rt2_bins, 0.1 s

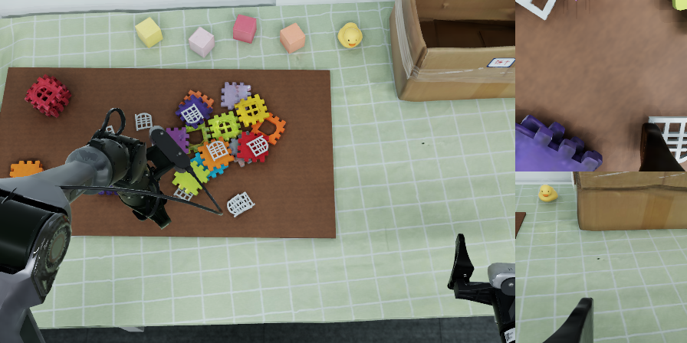R 171 -313 179, 92 -8 -39, -6 -100 5, 100. L 291 206 21, 0 0 -100, -77 -63 -1, 27. Camera -3 24 971, 34 -1 -94, -2 -100 0

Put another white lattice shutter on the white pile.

0 128 128 128 128 128 128 0 129 128 131 128 127 129 209
